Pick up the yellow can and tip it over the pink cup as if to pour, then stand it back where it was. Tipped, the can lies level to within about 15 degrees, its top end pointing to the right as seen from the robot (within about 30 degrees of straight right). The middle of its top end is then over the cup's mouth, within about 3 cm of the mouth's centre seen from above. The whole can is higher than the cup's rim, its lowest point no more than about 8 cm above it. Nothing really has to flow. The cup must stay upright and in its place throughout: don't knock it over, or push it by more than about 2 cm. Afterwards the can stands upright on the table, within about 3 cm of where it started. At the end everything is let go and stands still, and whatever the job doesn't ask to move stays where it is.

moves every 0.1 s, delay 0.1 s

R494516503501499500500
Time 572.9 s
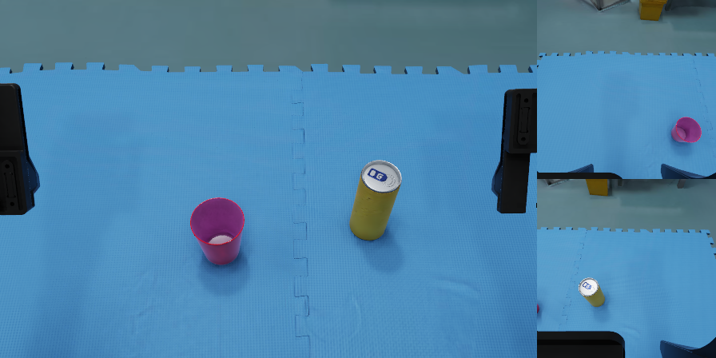C555 R561612324503570572600496500073 L436607327498565576600499504074

R487532506502499500500
R480557504503497501500
R477575500502495501500
R477580499503494501500
R477578499505493501500
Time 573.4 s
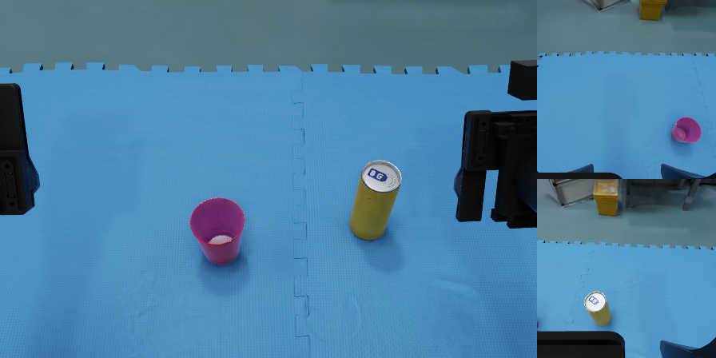C555 R556621331499559581600497503073 L436607327498565576600499504074

R476578501506492501500
R477585500503492501500
R478588498499492500500
R479584498497492499500
R481572499496493499500
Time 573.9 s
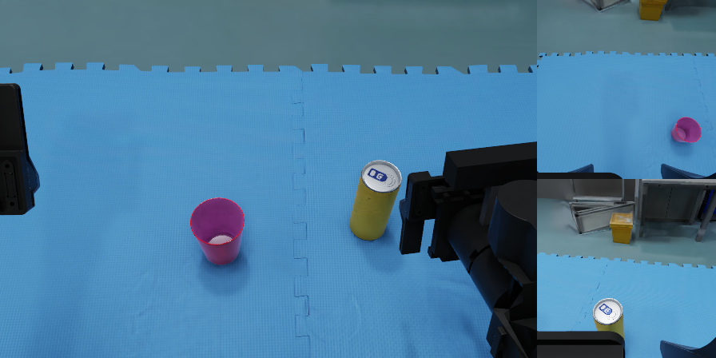C555 R547643339491537593599498511073 L436607327498565576600499504074

R483564500495494498500
R487552501493496498500
R490542502493497498500
R493524503496497498500
R495512503
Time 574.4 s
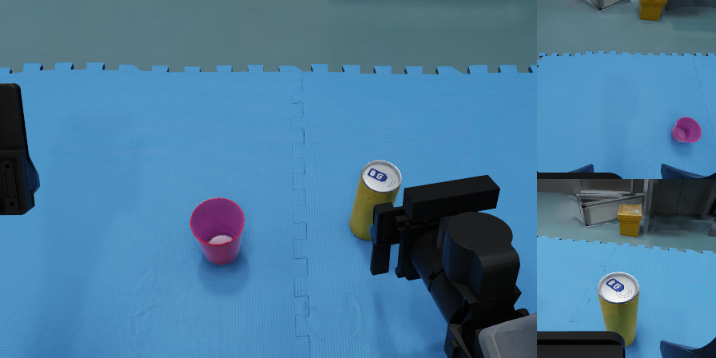C555 R541664344486537592599498516073 L436607327498565576600499504074

R496510498498498499500
R496513495497498499500
R496514495496498499500
R496514494496498499500
R497512495496498499500
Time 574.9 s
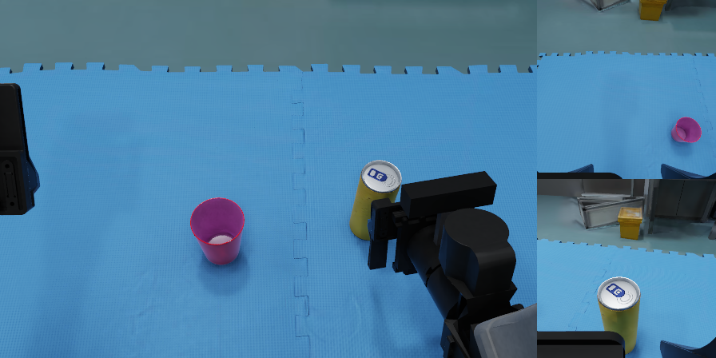C555 R541664345486536592599498516073 L436607327498565576600499504074

R498507496
R499505497
R500504498
R500503498
R500502499
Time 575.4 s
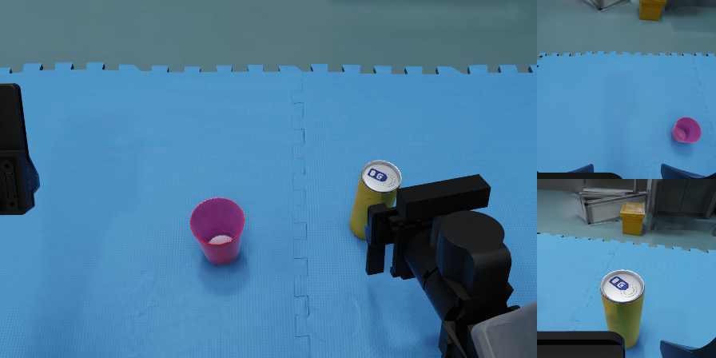C555 R540665344484538591598498518073 L436607327498565576600499504074

hold
hold
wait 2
R496503511
R492506523
R491507530
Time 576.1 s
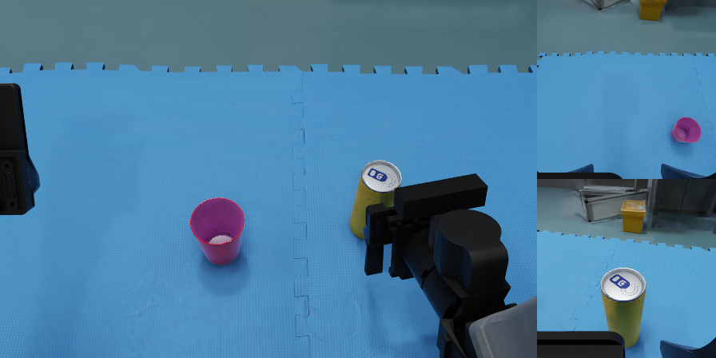C555 R540667346484539591598498518073 L436607327498565576600499504074

R493507531
R496506527
R497507525
R498505520
R499504518
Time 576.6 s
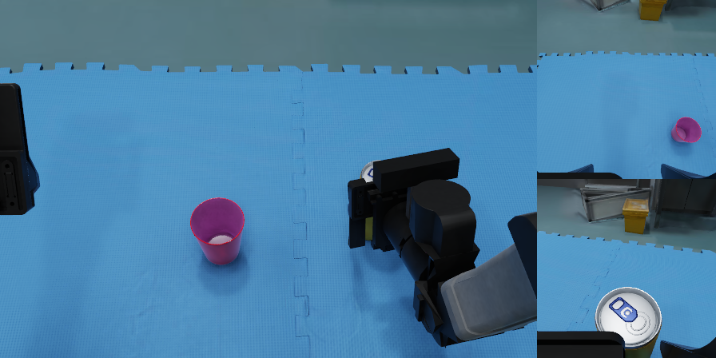C555 R536671357483539590598498519073 L436607327498565576600499504074

R500502511
R501500506
R502499502
R502499502
R502499502
R502499502
R502499502
R501499502
hold
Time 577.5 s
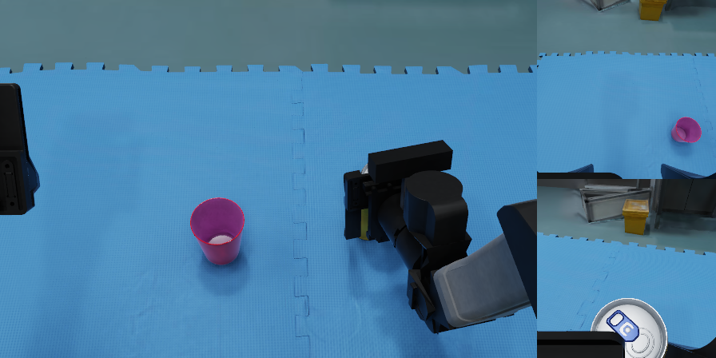C555 R535672360483539591598498519073 L436607327498565576600499504074

hold
hold
hold
hold
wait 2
R500500500501500500460
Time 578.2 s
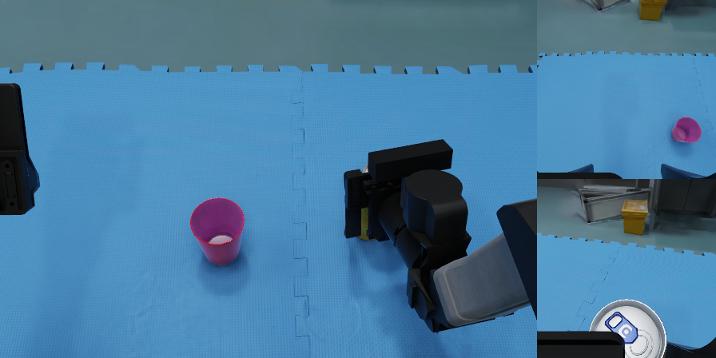C555 R536672360484539591598498519073 L436607327498565576600499504074

R500500500500500500460
R500500500500500500460
R501499500501501500460
R501500500501500500460
R501500500500500500460
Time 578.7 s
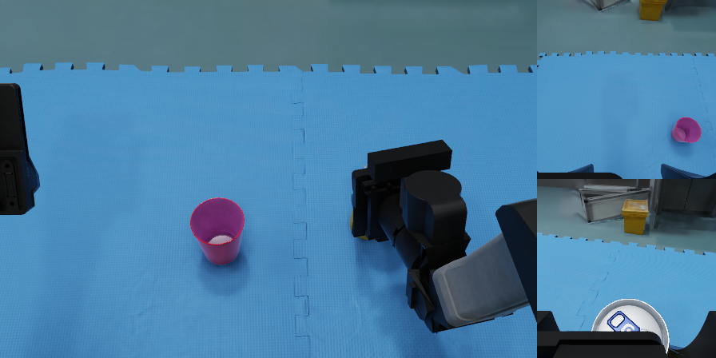C555 R535672360484539591598498519050 L436607327498565576600499504074

R501488500
R500475500
R493455499
R486435499503501500490
R468420503508501501490
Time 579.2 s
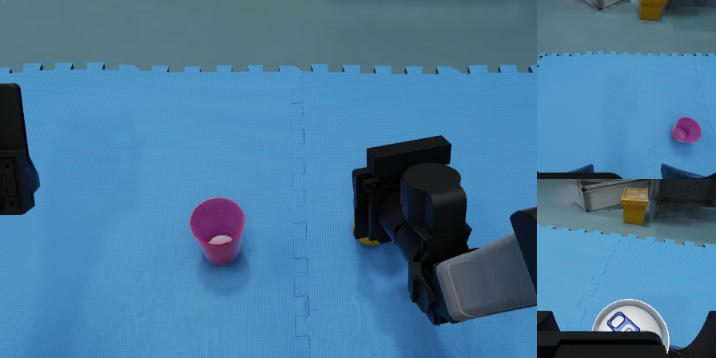C555 R536672357485548587598497518050 L436607327498565576600499504074

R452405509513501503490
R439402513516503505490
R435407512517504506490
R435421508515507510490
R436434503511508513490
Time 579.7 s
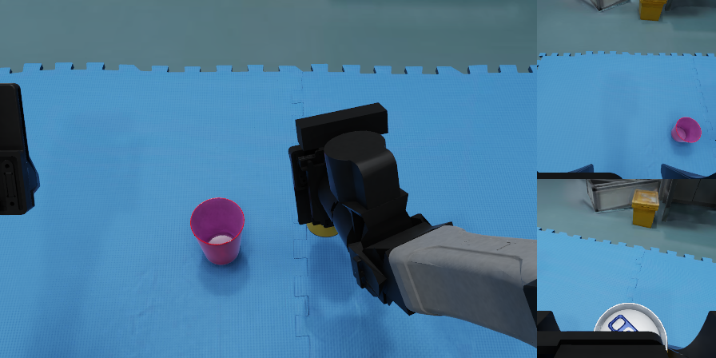C555 R517656355485548586598494521050 L436607327498565576600499504074

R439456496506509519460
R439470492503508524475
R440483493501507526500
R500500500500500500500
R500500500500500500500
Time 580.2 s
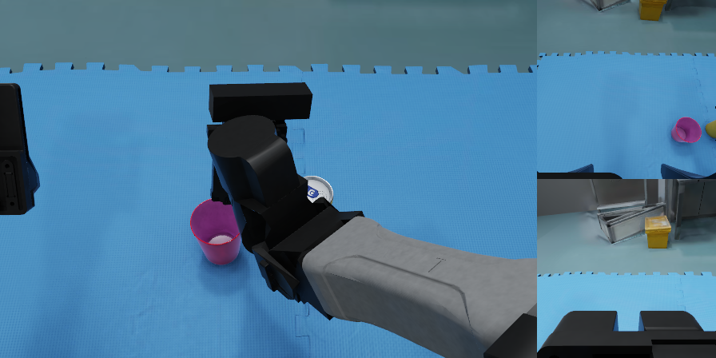C555 R485638353480535592598515516000 L436607327498565576600499504074

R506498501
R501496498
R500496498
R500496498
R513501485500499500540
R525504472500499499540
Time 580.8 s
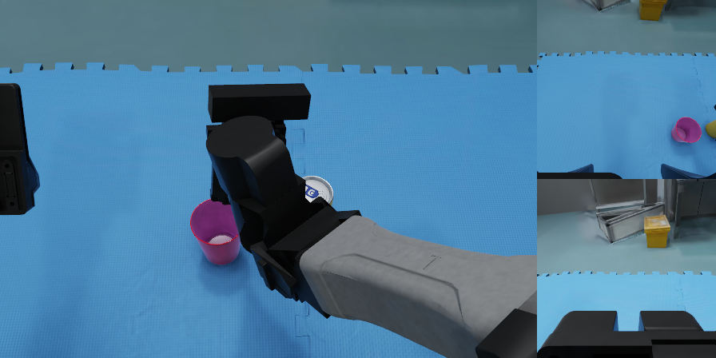C555 R487639354481535592598514515004 L436607327498565576600499504074

R540510459500499496540
R546506455502498494540
R548508457503497493527
R550514460502497491514
R547526471501497490500
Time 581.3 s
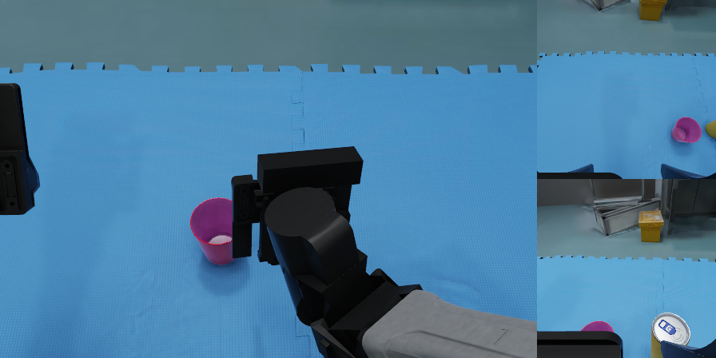C555 R502646338482537591598508516074 L436607327498565576600499504074

R541534480500497491500
R528537493500496492500
R518540502498496493500
R509541505496496493500
R505535506496496495500
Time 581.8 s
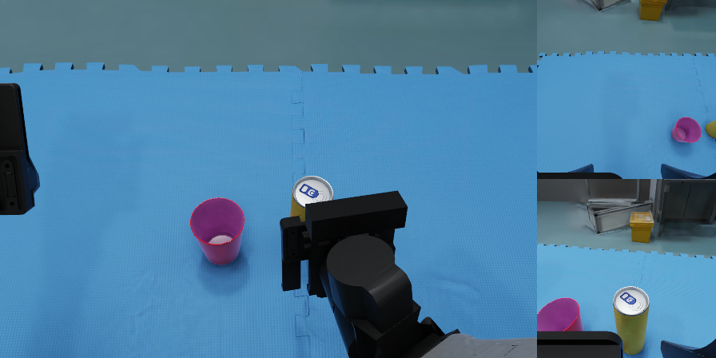C555 R515658335485535592599500516074 L436607327498565576600499504074

R502519504498496497500
R501507503500497498500
R499497504502497500500
R499496503
R500499502
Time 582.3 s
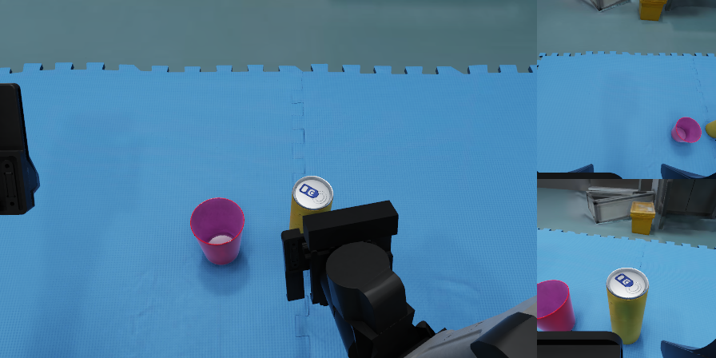C555 R516665336485538591598497517074 L436607327498565576600499504074

R500499502
hold
hold
hold
hold
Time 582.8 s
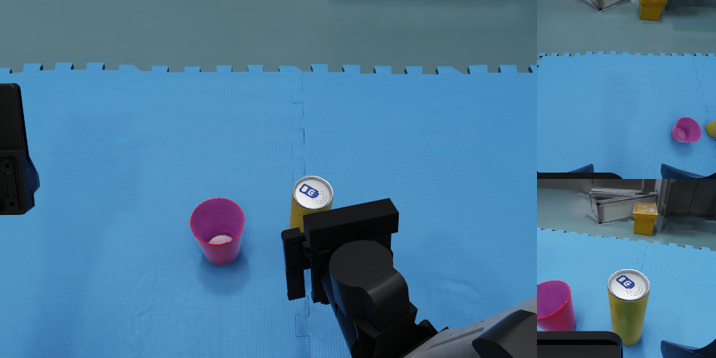C555 R516664336483538591598497519074 L436607327498565576600499504074

hold
R499504512
R497509524
R495511532499501500500
R493509531
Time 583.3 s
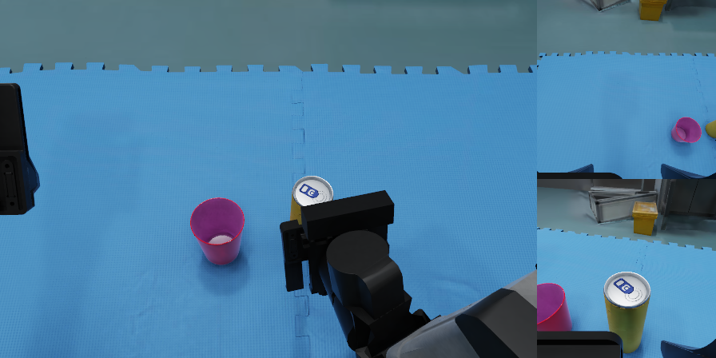C555 R516666340484538591598497519074 L436607327498565576600499504074

R492507527
R494509522
R496510517
R497510514
R498507508
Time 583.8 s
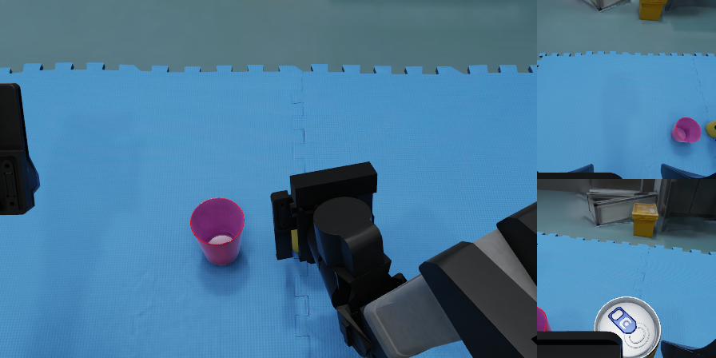C555 R513670352484537591598498518074 L436607327498565576600499504074

R499504503
R500503500
R500503500
R500503500
R500503499
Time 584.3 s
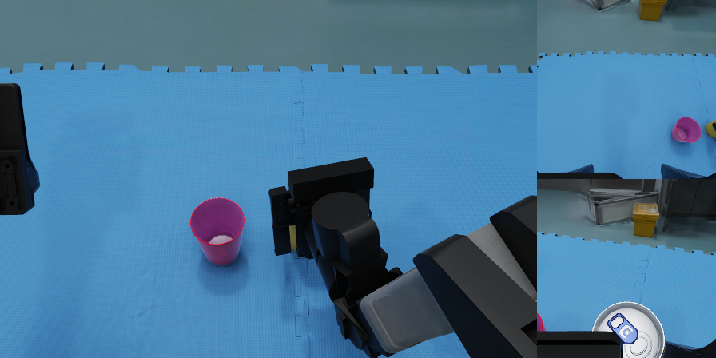C555 R512670354483537591598498519074 L436607327498565576600499504074

R500502499
hold
hold
hold
hold
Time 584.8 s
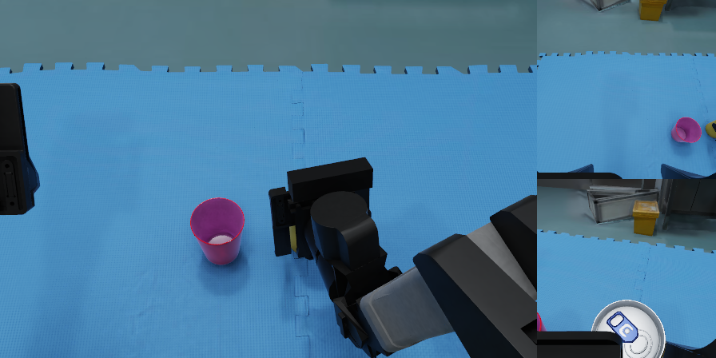C555 R513671354484538591598497519074 L436607327498565576600499504074

R500500500500500500460
R500500500500500500460
R500500500500500500460
R500500500500500500460
R500500500500500500460
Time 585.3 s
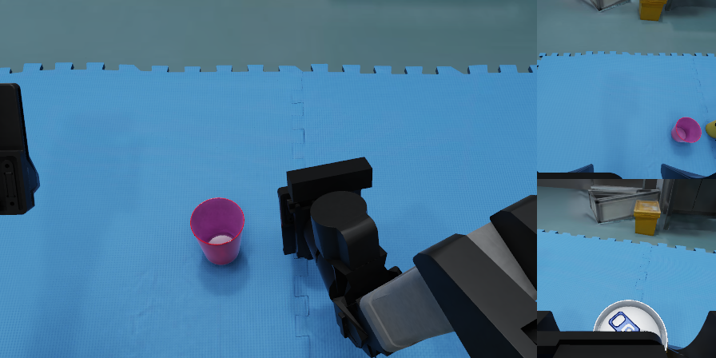C555 R512671354483539591598498519050 L436607327498565576600499504074

R501500500500500499460
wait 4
R500488500
R500476500
R496455499
R492435500503501501490
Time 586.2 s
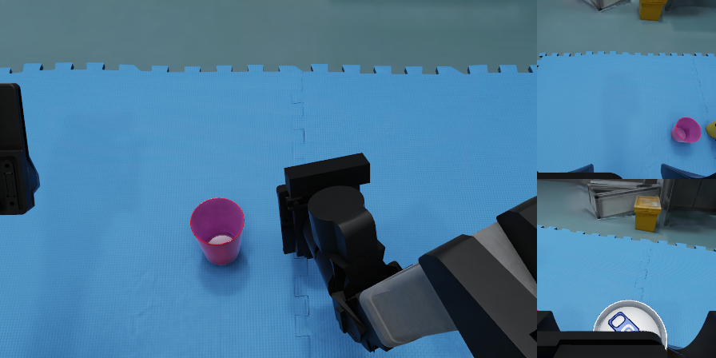C555 R513671353484543589598496520050 L436607327498565576600499504074

R479414505508502504490
R464395513513504507490
R444388516517504512490
R434391514518505516490
R434412509515507524490
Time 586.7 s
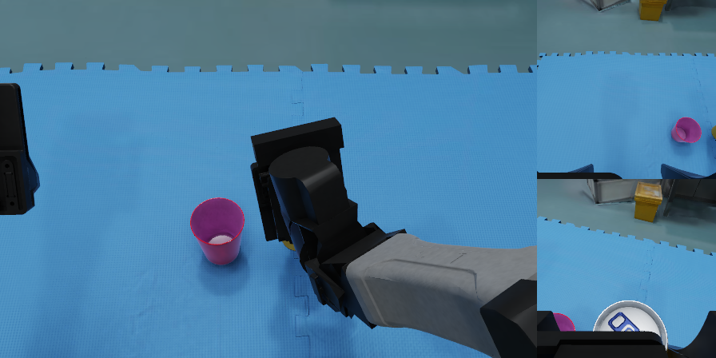C555 R504655350487550586598491520050 L436607327498565576600499504074

R439431504511509529490
R444448502508509532490
R445461502506509532490
R449474502504507530490
R452481501504505528490
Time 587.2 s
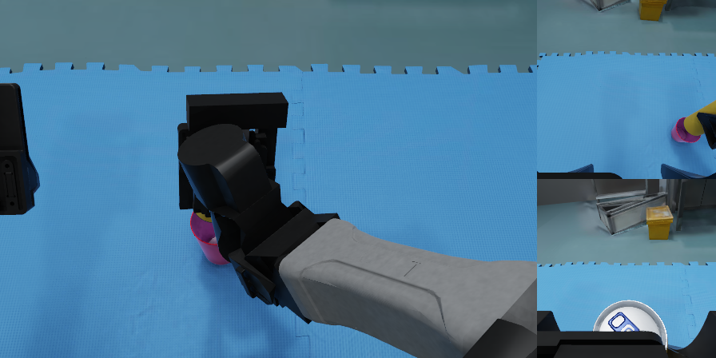C555 R482641351481540590598513515050 L436607327498565576600499504074

R459480502504505523490
R462475503505504520490
R472469505506504516490
R481465506507503514490
R487464506507503512490
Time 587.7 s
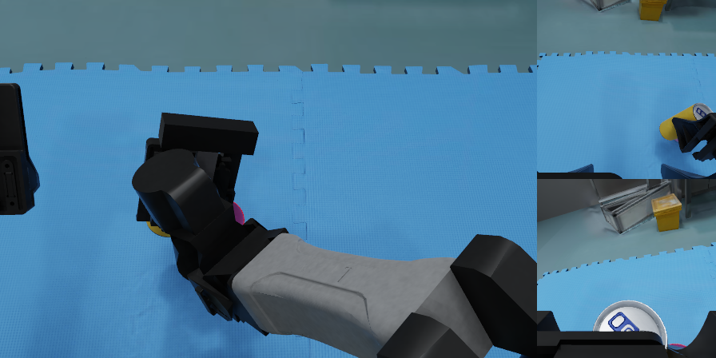C555 R469647349477540589595529511050 L436607327498565576600499504074

R490465507507503511490
R490466506507503510490
R489466506507502510490
R490470504506502509490
R493478501504501506490
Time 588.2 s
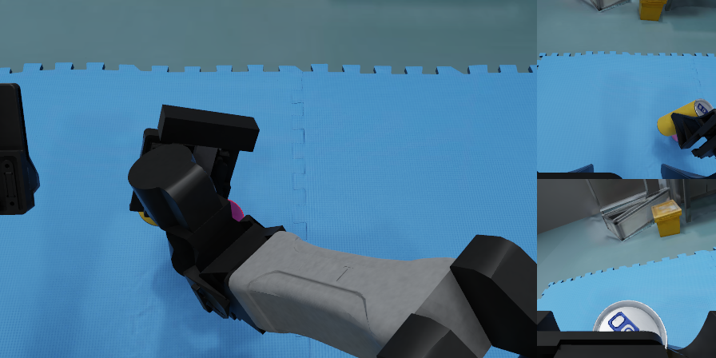C555 R467642351477535591593535510050 L436607327498565576600499504074

R497487499502500503490
R499490499
R500490500
R501490500
R501491500
R501491500
R501491500
R501492500
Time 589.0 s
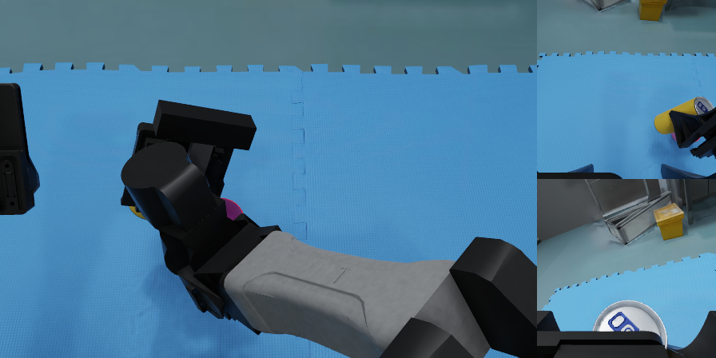C555 R465640351477533592592537510050 L436607327498565576600499504074

R500495500
hold
R500503500
R500503500
R500503500
R501503500
R500503500
R500503500
R500503500
R501503500498503506490
R501504500497505512490
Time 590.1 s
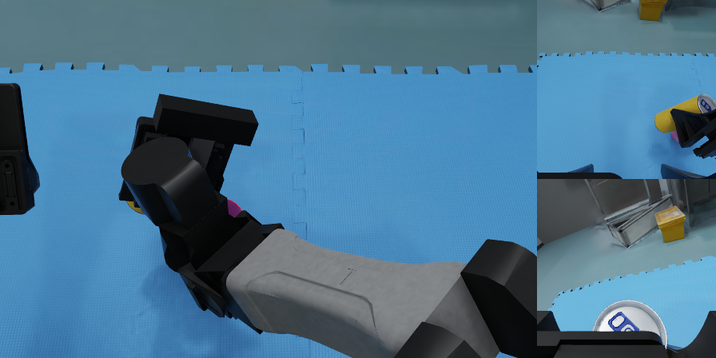C555 R465638351476531592592539510050 L436607327498565576600499504074

R501505500495508518490
R503509499493510521490
R505515498491510522490
R506518498490511523490
R507522497488510523490
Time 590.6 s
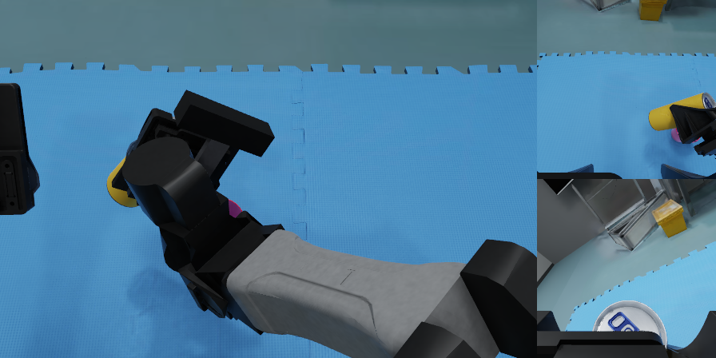C555 R462635351477529593581559502050 L436607327498565576600499504074

R507523497488510523490
R507525497487510523490
R508527498487509523490
R509529499486509523490
R510532499485508523490
